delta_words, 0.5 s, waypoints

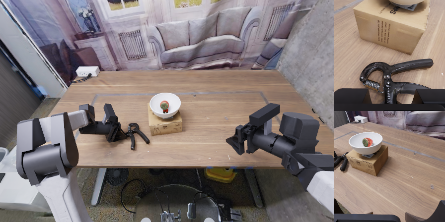R 234 478 313, -47 44 76, 85 0 53, 57. L -221 632 430, 75 56 35, 48 -9 -88, 18. Camera 645, -1 73 68, 100 2 0

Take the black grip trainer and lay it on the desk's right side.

R down 22 near 22 tipnear 1 close 1 L right 6 up 58 near 24 tipaway 4 tipleft 1 close 18
